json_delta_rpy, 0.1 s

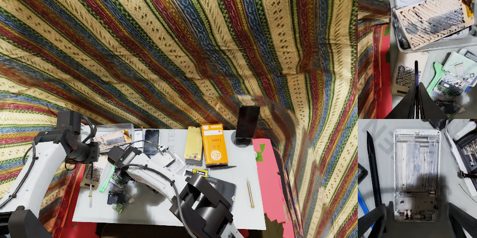R 304 35 33, 20 -28 -94, -78 -63 2, 81. L 362 263 98, 19 -1 -98, -1 -100 1, 5. Camera 64 -49 847, 50 -1 -87, -6 -100 -3

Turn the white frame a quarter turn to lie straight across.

{"right": {"position": {"x": 0.0, "y": 0.0, "z": -1.5}, "grip": 0.83}, "left": {"grip": 0.00}}
